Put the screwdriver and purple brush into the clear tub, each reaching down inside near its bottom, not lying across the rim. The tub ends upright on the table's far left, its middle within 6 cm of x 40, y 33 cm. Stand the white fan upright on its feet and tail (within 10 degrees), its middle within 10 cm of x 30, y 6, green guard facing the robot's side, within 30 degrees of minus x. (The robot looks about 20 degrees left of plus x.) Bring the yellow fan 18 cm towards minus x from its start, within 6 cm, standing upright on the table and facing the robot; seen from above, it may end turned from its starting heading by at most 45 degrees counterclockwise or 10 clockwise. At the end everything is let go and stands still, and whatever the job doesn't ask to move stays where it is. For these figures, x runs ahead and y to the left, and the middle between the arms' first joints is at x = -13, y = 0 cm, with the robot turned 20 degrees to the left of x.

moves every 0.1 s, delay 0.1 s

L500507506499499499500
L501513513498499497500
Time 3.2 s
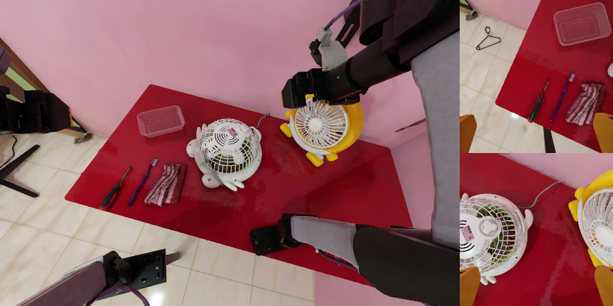C560 R554568326490588546598501519093 L419566298489585551598501518093

L502529529496498493489
L502542543494496490489
L503551553494494488486
L503553558495492487491
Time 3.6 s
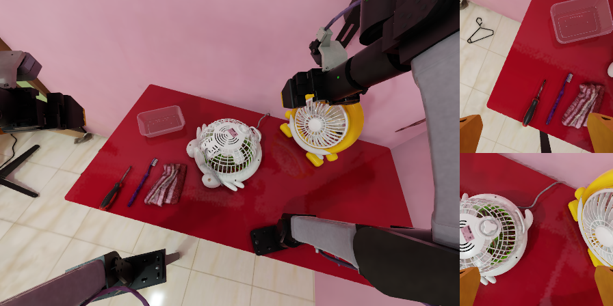C560 R554568326490588546598501519093 L420576305495589544598497519081

L504554561496491486486
L506554564496491485490
L507555564496492484487
L508550564497492485492
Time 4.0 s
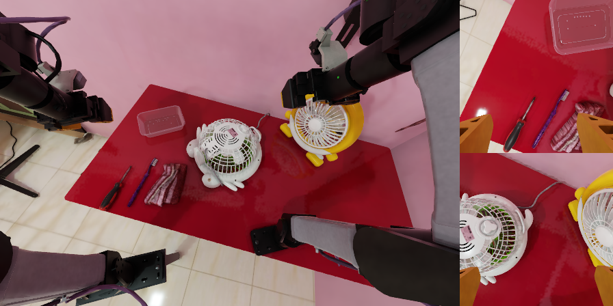C560 R554568326490588546598501519093 L420597322503594533596487526063

L508541563499492485488
L509537561500492486491
L509528548500494488493
L509521536499495489500
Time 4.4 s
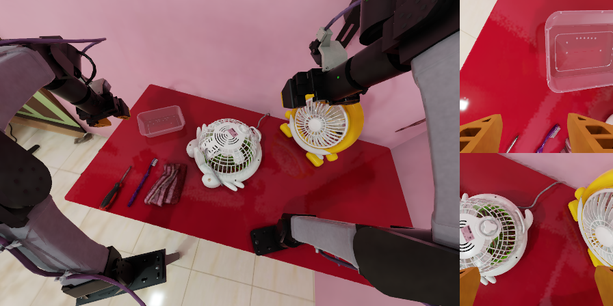C560 R554568326490588546598501519093 L421613338512595528592479533050

L509508520500497492500
L508499511501497494500
L508497504500498495500
L507497503500499496500
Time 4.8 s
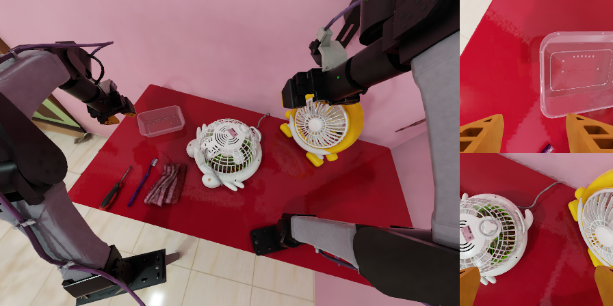C560 R554568326490588546598501519093 L421620346516595527590474536047

L507497503500499496500
L507497503500499496500
L506498502500500497500
L505501500
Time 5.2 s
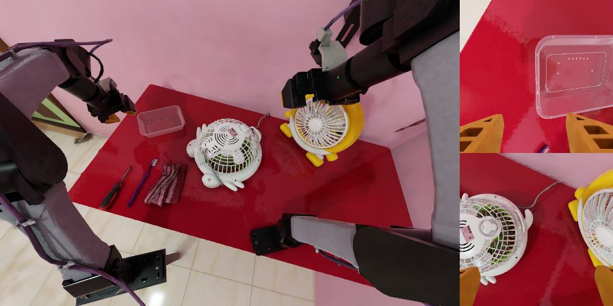C560 R554568326490588546598501519093 L422618348518594529589472537047

L503503498
L501503498
L500501498
L500500498
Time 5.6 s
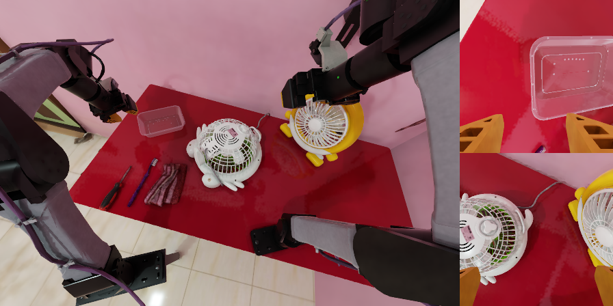C560 R554568326490588546598501519093 L423619348519594529588471537047

L500500498
L500500498
L500500498
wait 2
L501504500
L502508501
L504521504500500500488
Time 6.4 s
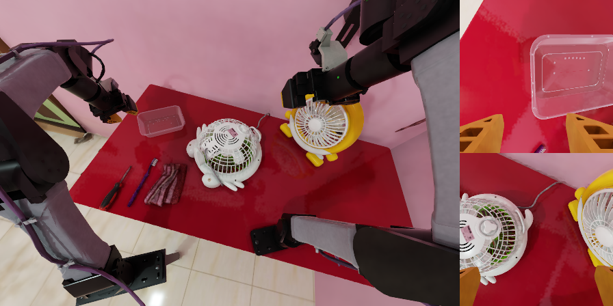C560 R554568326490588546598501519093 L423619348519594529588471537047

L507535506500499500488
L508544508500499500491
L507546512
L504539516503499501500
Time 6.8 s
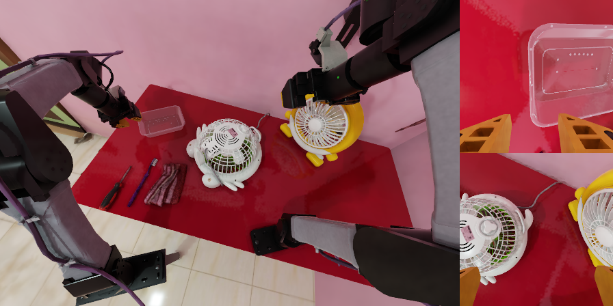C560 R554568326490588546598501519093 L426627347521595525588471537034

L502532517504499502500
L500523514504499502500
L499518510503499502500
L498513506503499502500
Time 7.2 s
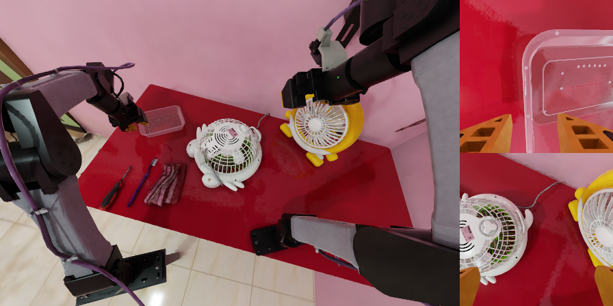C560 R554568326490588546598501519093 L428635350521594526588470537033

L498511504
L498510503
L498508503
L498508503
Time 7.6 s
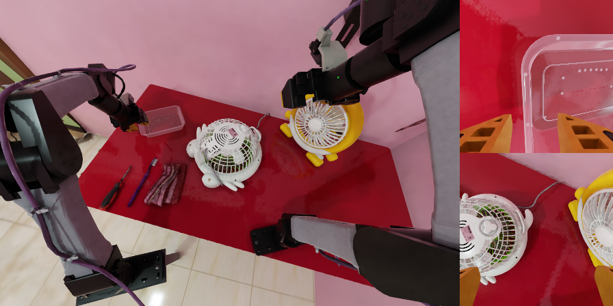C560 R554568326490588546598501519093 L428636351521594527588470537033

L498508503
L498507502
L498504502
L498503501
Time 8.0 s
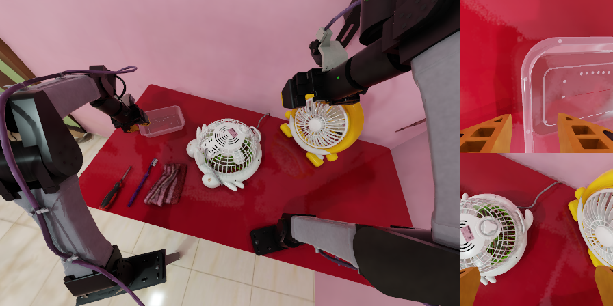C560 R554568326490588546598501519093 L428637351520594528588470537033

L498502500
L499502499
L500502499
L500501499
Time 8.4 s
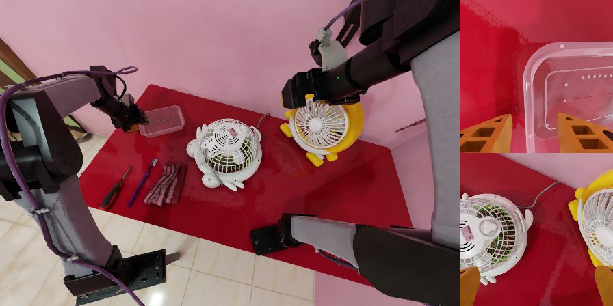C560 R554568326490588546598501519093 L427638352519594529588471537033

hold
hold
hold
L500499499499500500467
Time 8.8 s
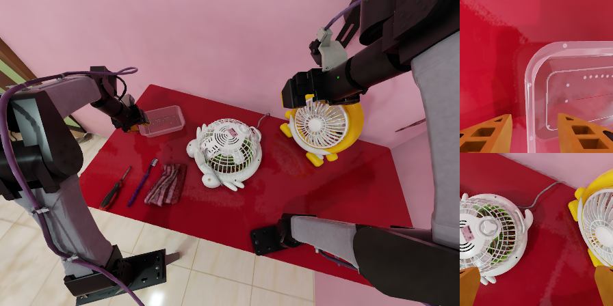C560 R554568326490588546598501519093 L427638352519594529588471537033

L500499499499500500467
L500499499499500500489
hold
hold
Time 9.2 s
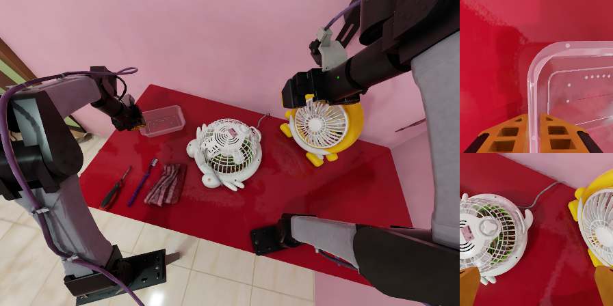C560 R554568326490588546598501519093 L427638352519594528588471537005

hold
L500494501
L500489501
L501482502500497500496
L502475503500495500496
L503477504500486499496
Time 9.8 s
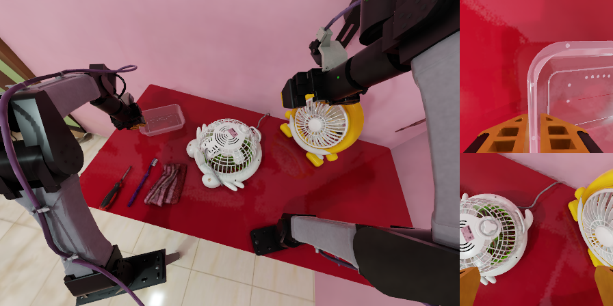C560 R554568326490588546598501519093 L427636353518594528588472538005

L504479505501479499496
L504484505501472500496
L503484507502467500496
L502484508503464501496
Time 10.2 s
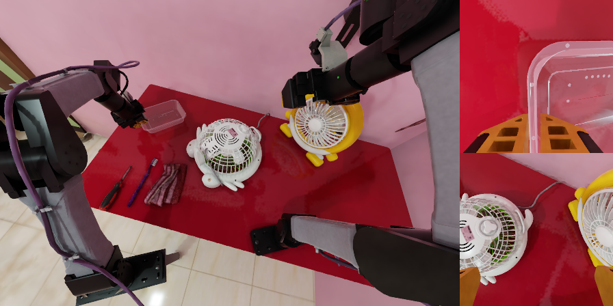C560 R554568326490588546598501519093 L429636353514595527579473555005

L500481512506462502496
L498480515507461503496
L496481514507460503496
L495484513507463503496
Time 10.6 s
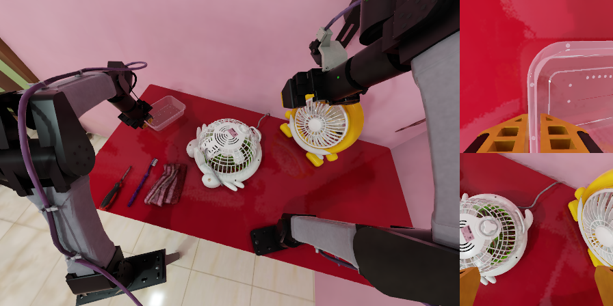C560 R554568326490588546598501519093 L432637355503596527557476579005

L493487512507467503496
L493493512507475503496
L493499512507483502496
L494502511507490502496
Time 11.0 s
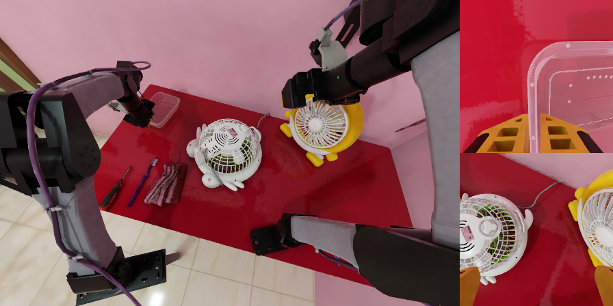C560 R554568326490588546598501519093 L432636356493596528533476591005

L495506509505494502496
L496506506504497502496
L496505504503498502496
L497503503503499502496
